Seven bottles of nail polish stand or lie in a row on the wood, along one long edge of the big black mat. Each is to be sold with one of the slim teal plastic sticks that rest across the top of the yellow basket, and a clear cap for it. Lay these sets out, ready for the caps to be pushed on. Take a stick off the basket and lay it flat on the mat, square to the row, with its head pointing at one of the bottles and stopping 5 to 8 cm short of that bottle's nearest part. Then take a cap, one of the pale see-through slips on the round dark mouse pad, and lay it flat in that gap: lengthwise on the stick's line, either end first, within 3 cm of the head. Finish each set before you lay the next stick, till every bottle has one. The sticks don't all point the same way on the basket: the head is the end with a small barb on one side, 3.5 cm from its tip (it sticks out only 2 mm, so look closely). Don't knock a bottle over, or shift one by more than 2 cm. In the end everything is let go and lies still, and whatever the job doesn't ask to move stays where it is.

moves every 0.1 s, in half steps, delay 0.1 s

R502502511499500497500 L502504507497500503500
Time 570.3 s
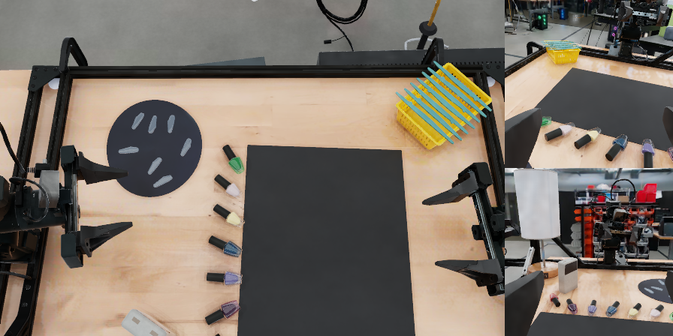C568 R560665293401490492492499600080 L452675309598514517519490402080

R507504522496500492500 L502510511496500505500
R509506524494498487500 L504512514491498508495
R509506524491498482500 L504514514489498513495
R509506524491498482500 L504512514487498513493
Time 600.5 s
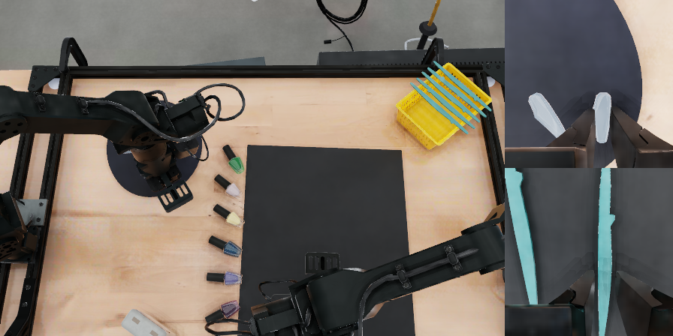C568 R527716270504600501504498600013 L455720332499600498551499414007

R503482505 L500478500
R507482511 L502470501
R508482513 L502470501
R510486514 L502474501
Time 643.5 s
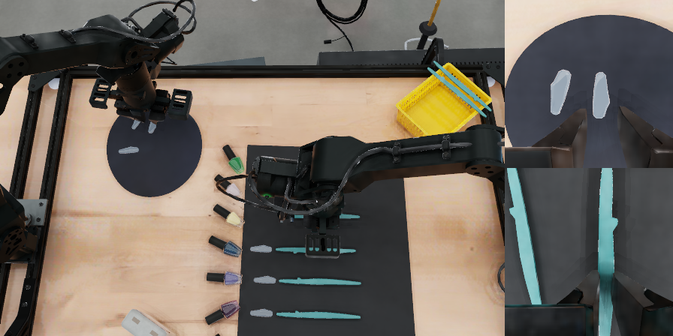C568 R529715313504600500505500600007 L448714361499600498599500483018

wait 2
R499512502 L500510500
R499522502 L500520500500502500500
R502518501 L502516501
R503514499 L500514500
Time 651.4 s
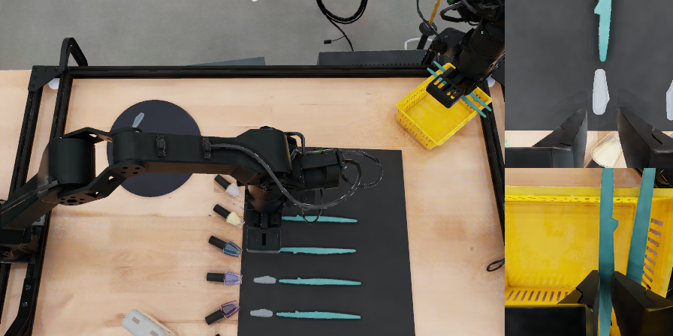C568 R597707371502600497576501566007 L502713314497600499496499400018

R500478500 L485484508
R500472500500500500506 L480484510
R500472500 L478486509
R500472500 L478484509
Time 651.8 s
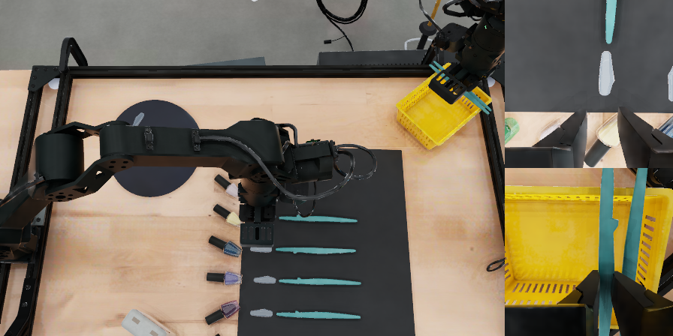C568 R597703371502600496576501566007 L499710316497600499496499400018

R499472502 L479484512
R500472500 L479484512
R502472501 L477484511
R502472501 L478484509
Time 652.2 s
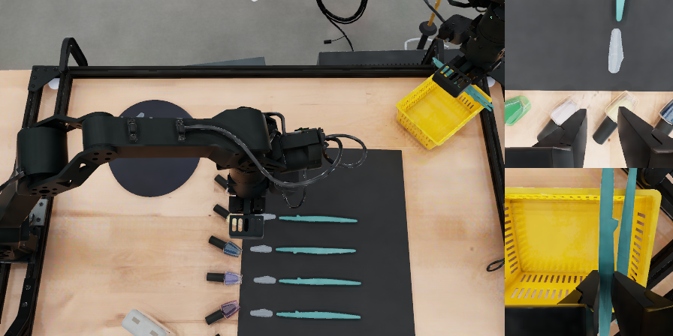C568 R597698371502600496576501565007 L495706318498600499496499400018

R500474500 L478484509
R499478502 L482486509
R500482500 L485490508
R500488500 L490496503
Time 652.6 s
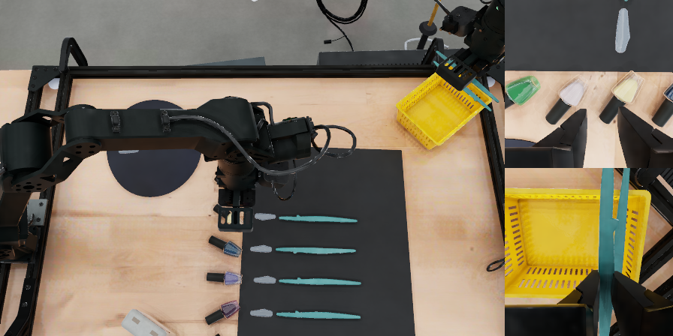C568 R597693371502600496576501565007 L491703320498600499496499400018

R500496500 L496498501
hold
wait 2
L495500509
L477504530500498500500
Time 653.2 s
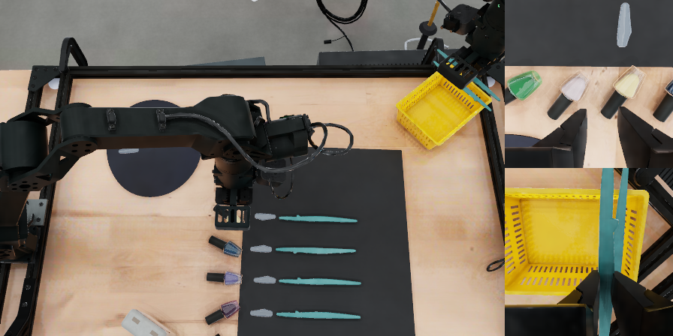C568 R597692371502600496576501565007 L490703321497600499496499400018

L448510560500496500500
L419516582500492500500
L396522589500490500500
L378526585500490500500
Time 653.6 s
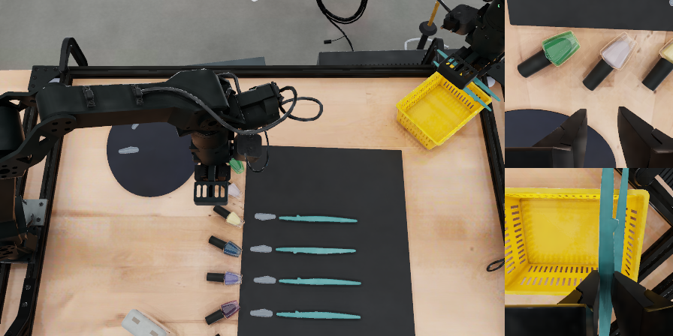C568 R597692371502600496576501565007 L479705333498600498500498400018

L367530573500490500500
L363532555502490501500
L371532537502490501500
L387530521500492500500
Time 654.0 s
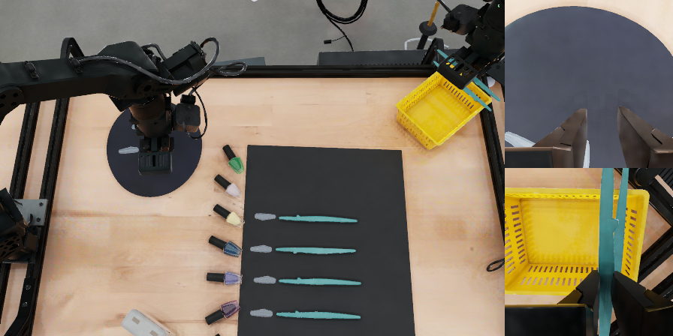C568 R597692371502600496576501565007 L453710347499600498508498400018

L415524507
L447516501
L481506500
L496502501
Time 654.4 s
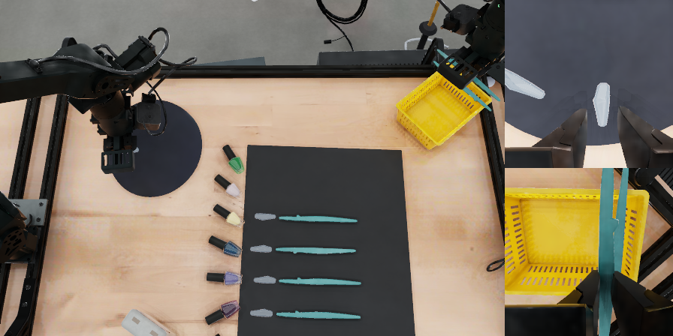C568 R597692371502600496576501565007 L438714349499600498510498401018

hold
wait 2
R492500499500498500500
R469506498500490500500
R438512496500482500500
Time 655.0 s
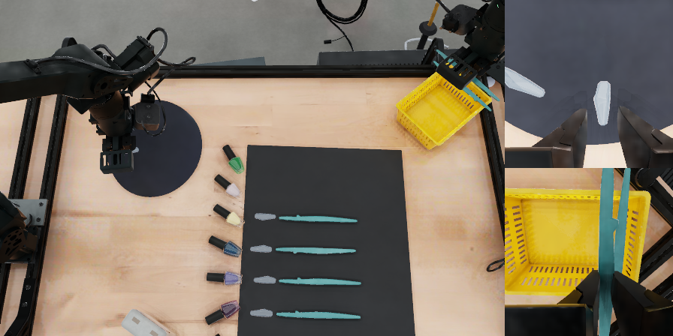C568 R595692371502600496574501567007 L438714349499600498510498400018

R408522490500472500500
R384528480500466500500
R367532463500462500500
R355538442500458500500
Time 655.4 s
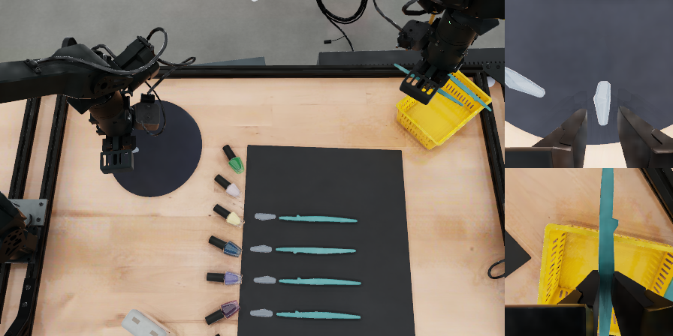C568 R576697368503600497559501581007 L438714349499600498510498400018

R353542423500456500500
R357544405500454500500
R370544392500456500500
R384542387500458500500
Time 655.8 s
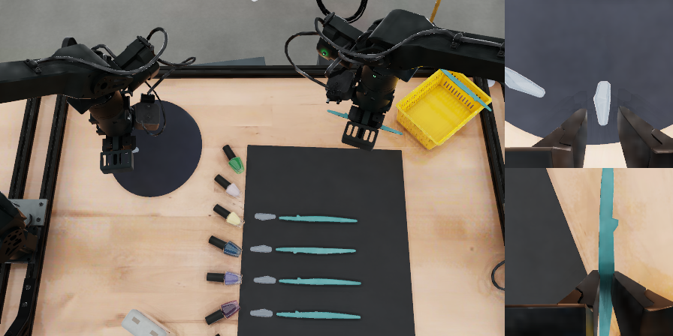C568 R548706352504600498532500595007 L438714349499600498510498400018

R405540388500462500500
R428534402500470500500
R450526422500478500500
R472516452500486500500
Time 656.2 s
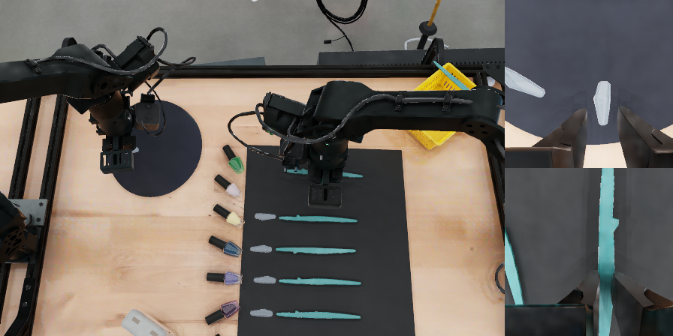C568 R531713331504600499508500600007 L438714349499600498510498400018

R487506481
R497502497
hold
hold
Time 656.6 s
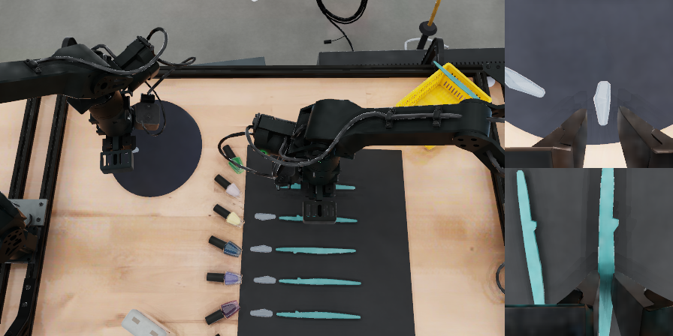C568 R528715327504600500503500600007 L438714349499600498510498400018

hold
R500512500 L501510498500498500500
R500522500 L501520498
R500518500 L499518497
R500514500 L501514498
R502514501 L500514500
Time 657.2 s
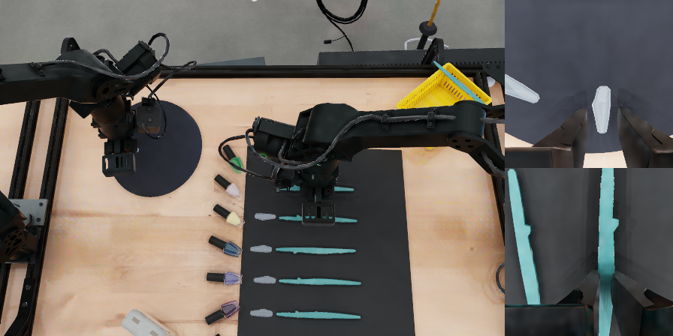C568 R528718327504600500503500600007 L438717349499600498511498401018

R502514501 L500514500
R501512498 L500512500
R500506500500500500514 L500506500500500500488
R502502501500500500507 L500502500500500500488
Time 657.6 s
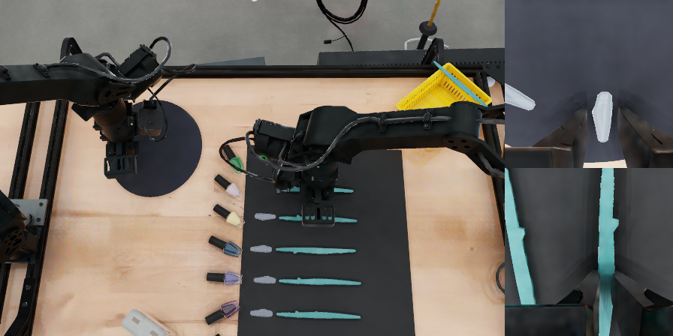C568 R528720327504600500503500600008 L438719349499600498511498401015

R502494501 L501500498500500500494
R500486500
R498488499
R500488500 L500488500
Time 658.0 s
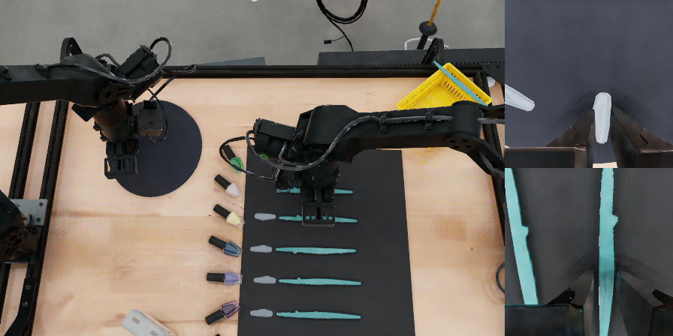C568 R528719327504600499504501600014 L438720349499600498511498401008

R500486500 L500478500
R503480503 L502472501
R507480504 L500472500
R509482505 L501474503
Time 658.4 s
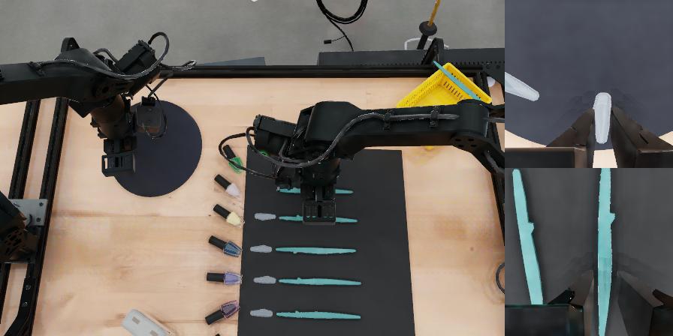C568 R528716327504600499504501600014 L437716348499600498511498401008

R509486505 L500480500
R505492504 L502488501
hold
hold
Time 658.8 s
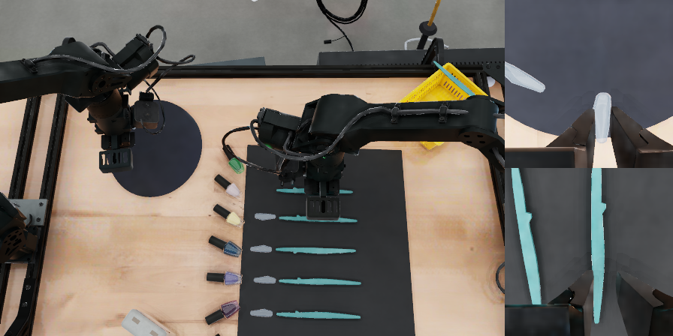C568 R530713328504600499504501600014 L438712349499600498511498401008

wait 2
R506498508500504500500
R518492534500510500500
R539482566500518500500
R562472593500528500500
R585466611500536500500
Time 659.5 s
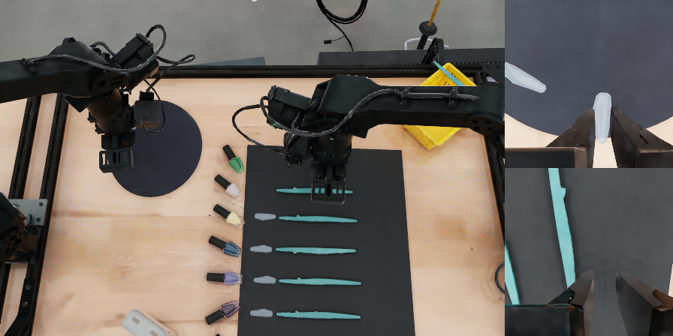C568 R535711336504600499513501599014 L438712349499600498511498401008

R606462618500540500500
R625460616500544500500
R640460604500546500500
R649460591500548500500
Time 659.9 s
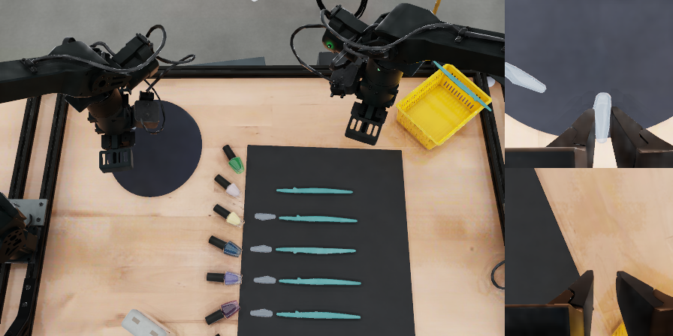C568 R556703359503600498541501591014 L438712349499600498511498401008

R653462573498546499500
R647466552498542499500
R633472532500536500500
R610476518500532500500
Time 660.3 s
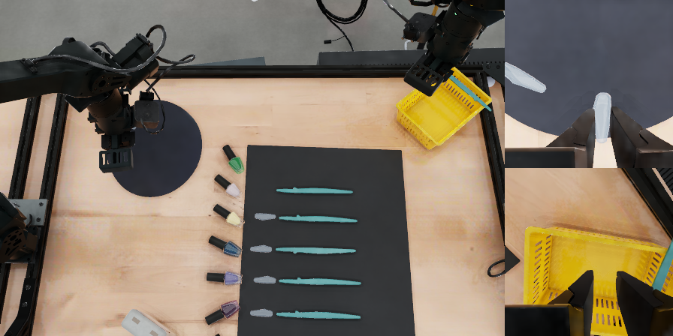C568 R586695373502600496567501574014 L438712349499600498511498401008

R582482509500524500500
R547490503501514498500
R517496499
R504500499
